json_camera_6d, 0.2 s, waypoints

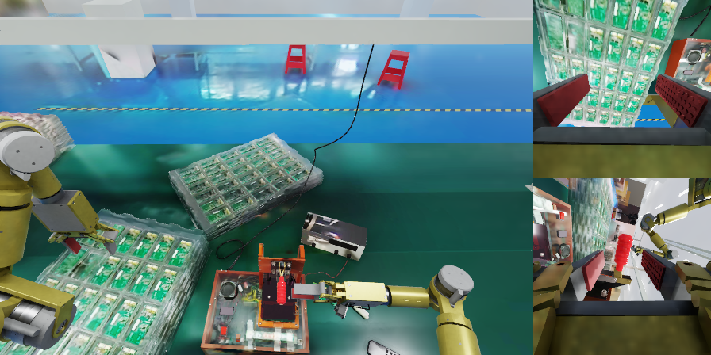R 76 282 628, -100 -4 3, -1 -56 -83, 53. L -436 189 650, -1 75 67, 100 1 0, 83. Base. Camera 941, 0 -74 -68
{"right": {"position": [0.076, 0.282, 0.628], "rotation": [-0.048, 0.830, -0.556, -0.007, -0.557, -0.831], "gripper": 0.053}, "left": {"position": [-0.436, 0.189, 0.650], "rotation": [0.005, -0.666, 0.746, 1.000, 0.010, 0.002], "gripper": 0.083}, "base": [0.000, 0.000, 0.000]}

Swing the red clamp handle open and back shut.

{"right": {"position": [0.034, 0.281, 0.629], "rotation": [-0.041, 0.831, -0.555, -0.009, -0.556, -0.831], "gripper": 0.053}, "left": {"position": [-0.436, 0.189, 0.650], "rotation": [0.005, -0.666, 0.746, 1.000, 0.010, 0.002], "gripper": 0.083}, "base": [0.000, 0.000, 0.000]}
